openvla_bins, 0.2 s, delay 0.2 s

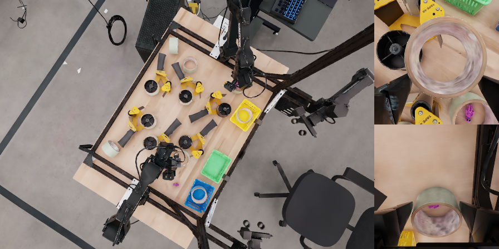R 281 -248 1073, 13 17 98, 62 -78 5, 79. L -61 183 973, 44 4 90, 1 100 -5, 79. Camera 1090, 0 -8 -100

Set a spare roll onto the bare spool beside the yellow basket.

128 128 128 127 128 128 122 131 111 130 129 131 124 122
